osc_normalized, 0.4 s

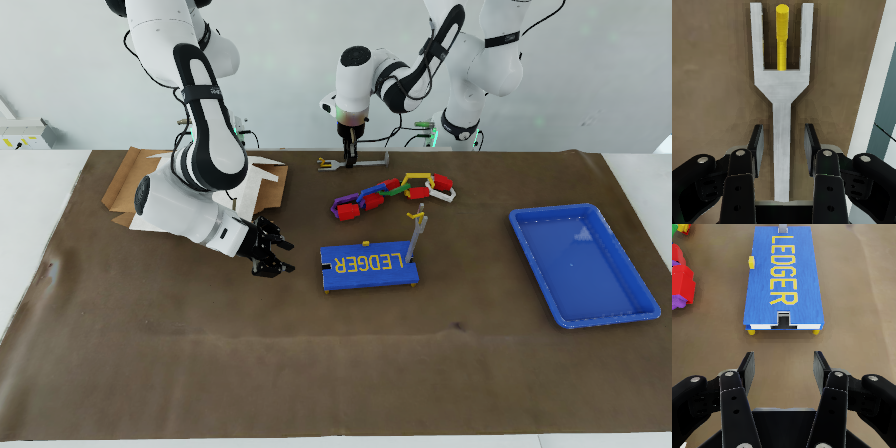R 578 -125 89, -5 70 -71, 100 7 1, 56. L 201 29 20, -2 0 -100, -100 -7 2, 36. Camera 1041 -46 876, -58 3 -82, 2 100 2

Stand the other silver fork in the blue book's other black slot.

[0.000, 0.000, 0.000, 0.000, 0.000, 0.000, -0.28, 0.012, 0.001, -0.029, -0.003, -0.004, -0.002, 0.99]
